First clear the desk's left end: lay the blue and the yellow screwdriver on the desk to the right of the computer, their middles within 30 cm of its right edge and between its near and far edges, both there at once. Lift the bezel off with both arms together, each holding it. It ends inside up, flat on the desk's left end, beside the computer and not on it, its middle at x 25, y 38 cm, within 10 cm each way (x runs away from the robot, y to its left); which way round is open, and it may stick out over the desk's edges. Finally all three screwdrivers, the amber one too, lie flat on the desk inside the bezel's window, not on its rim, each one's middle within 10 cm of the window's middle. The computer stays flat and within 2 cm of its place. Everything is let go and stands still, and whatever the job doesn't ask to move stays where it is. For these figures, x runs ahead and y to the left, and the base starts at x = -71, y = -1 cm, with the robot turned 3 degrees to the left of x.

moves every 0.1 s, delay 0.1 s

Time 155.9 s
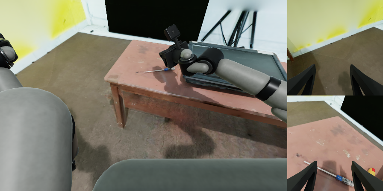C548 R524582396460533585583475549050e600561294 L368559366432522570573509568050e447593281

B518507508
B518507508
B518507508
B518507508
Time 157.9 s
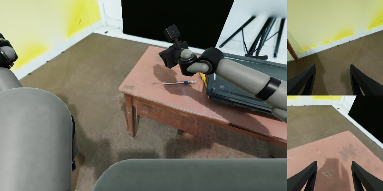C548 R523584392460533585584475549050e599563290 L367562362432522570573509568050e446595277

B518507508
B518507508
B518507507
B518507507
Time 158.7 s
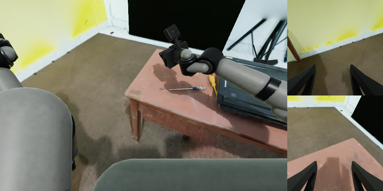C548 R524584393461533586584475548050e599563290 L368561364432522571573509567050e446594278

B509504503
hold
hold
hold
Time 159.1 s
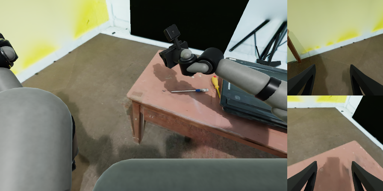C548 R524580391461533586584475548050e599559288 L368557362433522571573509567050e446591276

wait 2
Re500499500
R499500500500497500500e501498500
R498501500500494499500e502496499
R497502500499492498500e503493499
R498505500498491496500e503492500
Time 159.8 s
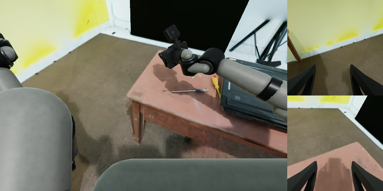C548 R523581390455534583580474554050e600558287 L368557362433522571573509567050e446591276

R498505499499488495500e504490499
R498507497498486494500e505489498
R501511495496485493500e506487498
R503512493495484492500e506486498
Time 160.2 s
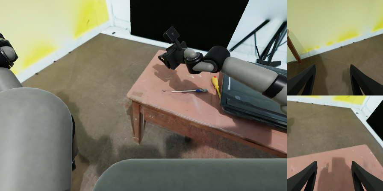C548 R522584389445539573568471567050e602555287 L368557362433522571573509567050e446591276

R505513490495483491500e507486497
R509514488494483491500e507485497
R513516485492483490500e507485496
R518516484492483489500e506485496
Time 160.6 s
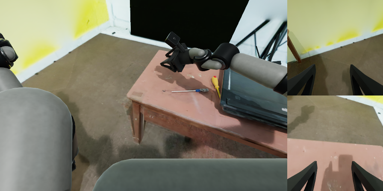C548 R524589385434552554546470584050e604550286 L368557362433522571573509567050e446591276

R520515482491484489500e506485496
R524516480490485488500e506485496
R527515479489486488500e505485496
R529513479489487488500e505486496
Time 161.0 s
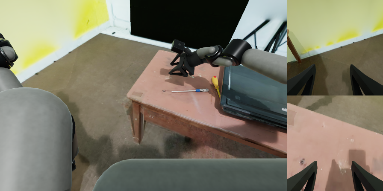C548 R533597376435570527517479596050e607544284 L368557362433522571573509567050e446591276

R530511479489488489500e504487496
R529509479489490490500e504488496
R529507481490492491500e504489496
R525504483492493492500e503490496
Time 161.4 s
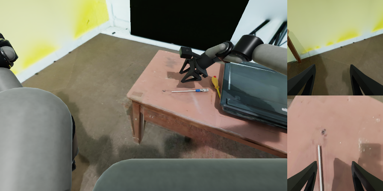C548 R543601369442581509502491600050e608540283 L368557362433522571573509567050e446591276

R522503486493495493500e502492497
R516502489494496495500e501494498
R510501493496498497500e500496499
R504501497e500498500
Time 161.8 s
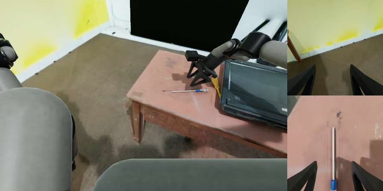C548 R550602364448586498495499600050e609538282 L368557362433522571573509567050e446591276

R502501498
R501501498
R501501498
R501501498
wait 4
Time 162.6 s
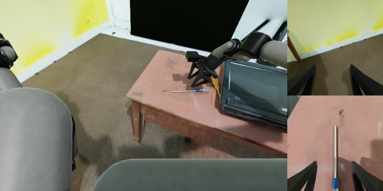C548 R551603363449586497495500600050e610538281 L368557362433522571573509567050e446591276

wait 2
R501498500500500504486
R503498500500500508486
R504499500499500511494
R504499501499501511500
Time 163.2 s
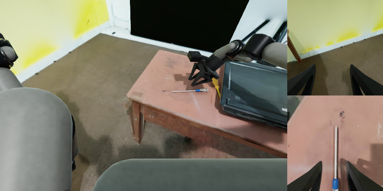C548 R552603363442582496493500600035e610539281 L368557362433522571573509567050e446591276

R502501501499501508500
R501504500499500505500
R499503501500500504500
R498503501500500505500
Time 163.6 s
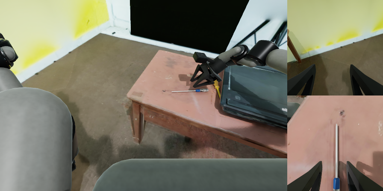C548 R554605363437578495494502600035e611541280 L368557362433522571573509567050e446591276

R497502502500501505500
R499503502500501504500
R496502502501500504500
R496502503501500505500
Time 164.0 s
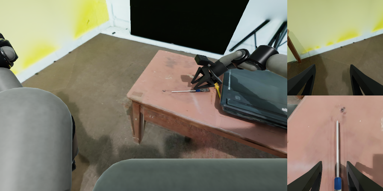C548 R555608363434575495495502600035e611543279 L368557362433522571573509567050e446591276

R496502502500500505500
R496503502500500505500
R496503502501500505500
R496502502500500504500
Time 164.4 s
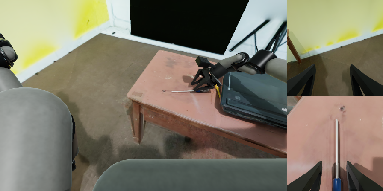C548 R555610363431572495494501600035e611546280 L368557362433522571573509567050e446591276

R496503502500501503500
R495502502
R496501502
R497502503
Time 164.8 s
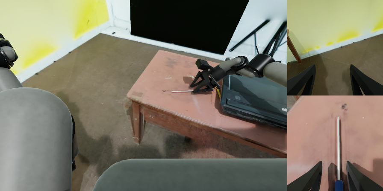C548 R555613362430571494494503600035e610548280 L368557362433522571573509567050e446591276

R497503504
R496503504
R496503504
R497503504
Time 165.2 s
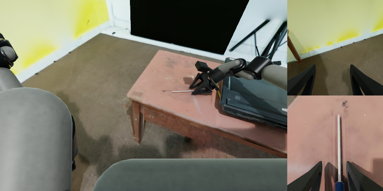C548 R555615362430571494494503600035e610549280 L368557362433522571573509567050e446591276

R497503504
R497502503
R497501504
R497502503
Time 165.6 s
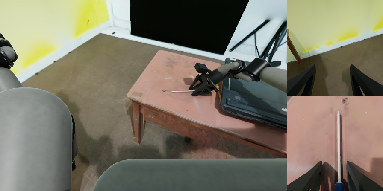C548 R555616362430571494494503600035e609550280 L368557362433522571573509567050e446591276

R500500500500500500500
hold
hold
R498499502
R498499502501500501465
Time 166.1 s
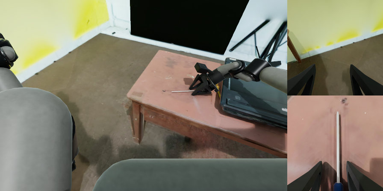C548 R555617362430571494494502600035e609550280 L368557362433522571573509567050e446591276

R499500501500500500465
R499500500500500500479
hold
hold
